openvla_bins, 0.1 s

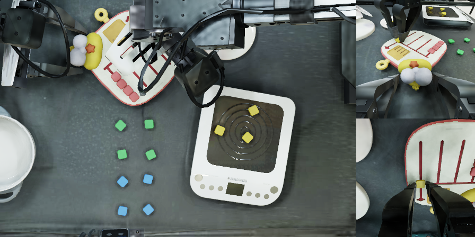R -51 -132 848, -13 -2 99, -73 68 -9, 13. L -159 -108 853, 81 15 57, -14 99 -6, 54. Camera 884, 11 0 -99

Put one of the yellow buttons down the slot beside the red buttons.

126 128 129 128 128 128 0 128 128 128 128 128 128 58
